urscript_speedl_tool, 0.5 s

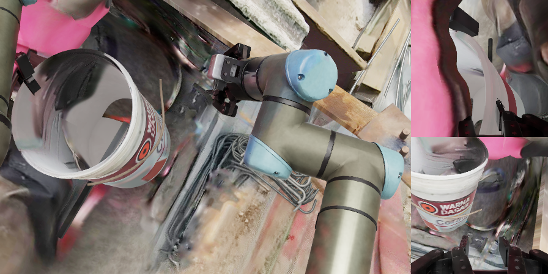R 21 832 456, -44 80 42, 22 -36 91, 44. L -413 961 514, 38 78 -49, -70 59 40, 31. Camera 1242, 0 93 37, 100 0 0

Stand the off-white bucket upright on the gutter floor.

speedl(in_tool([0.000, 0.000, 0.000, 0.00, 0.00, 0.00]), a=5) # right
rq_move(128) # right
speedl(in_tool([-0.001, 0.004, 0.000, 0.00, 0.00, 0.00]), a=5) # left
rq_move(158) # left
